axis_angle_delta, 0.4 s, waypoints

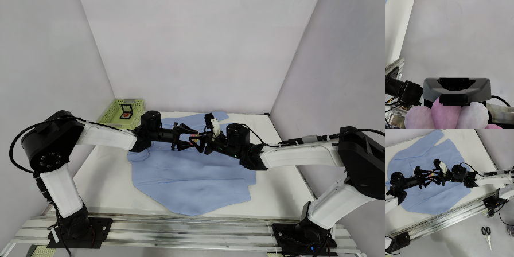R 284 -5 205, 53 82 -20, -75 57 35, 55. L 279 0 204, 1 -99 -13, 36 -12 93, 53. Camera -172 4 652, 75 1 -66, 2 -100 2

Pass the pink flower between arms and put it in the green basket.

right position: 0.0 0.0 1.6; rotation: 0.71 -0.68 0.18 2.8; gripper: 5.0
left position: 0.2 0.0 0.4; rotation: -0.50 -0.52 0.69 0.8; gripper: 4.8
